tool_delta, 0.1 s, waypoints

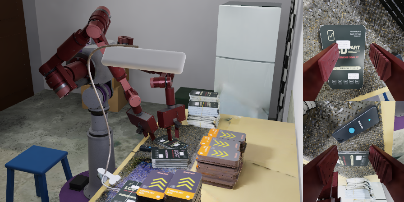R -11 778 1601, 31 90 29, -68 0 73, 44. L 116 796 1630, 9 99 -10, -73 0 -68, 45. Camera 865, 0 34 94, 100 0 0

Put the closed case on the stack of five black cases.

R500500500500500500499 L500503500499499500499
